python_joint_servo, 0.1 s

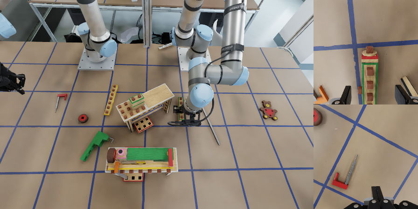R joints 49 -88 108 -111 -89 -70, 457 -587 207, 0 0 -100, 50 -87 0, 0. L joints -94 -111 -100 -73 90 -1, 510 209 94, -25 1 -97, -5 -100 0, 66. Camera 869 24 809, -50 5 -87, 2 100 4
right.servo_j([0.862, -1.529, 1.877, -1.930, -1.560, -1.227])
right.gripper.move(0.000)
left.servo_j([-1.636, -1.934, -1.752, -1.267, 1.567, -0.014])
left.gripper.move(0.066)

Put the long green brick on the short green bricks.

left.servo_j([-1.634, -1.941, -1.760, -1.255, 1.568, -0.013])
left.gripper.move(0.065)
